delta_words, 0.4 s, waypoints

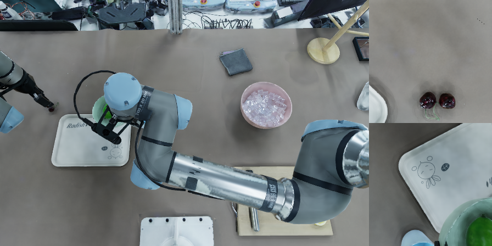R -203 668 252, -25 96 16, -83 -29 48, 4. L -570 757 375, 0 100 0, -70 0 71, 76. Camera 823, 0 94 34, 100 0 0

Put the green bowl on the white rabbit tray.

R left 52 up 3 near 38 ccw 1 tipleft 1 close 4 L tipaway 0
